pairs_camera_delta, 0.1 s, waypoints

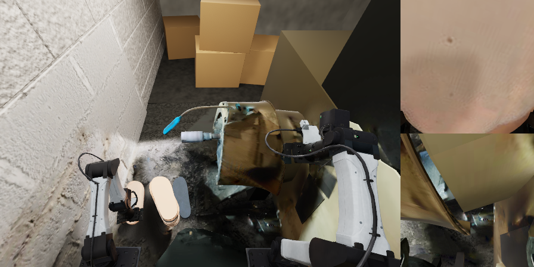R 346 84 635, -1 26 96, 100 5 0, 98. L -392 499 1031, -4 66 75, 99 -9 13, 91. Camera 1170, 3 -66 -75

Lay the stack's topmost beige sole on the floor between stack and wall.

L: position x=+1 y=+17 z=+11 rotation rx=-0.3 ry=-0.5 rz=-1.0 grip=-41
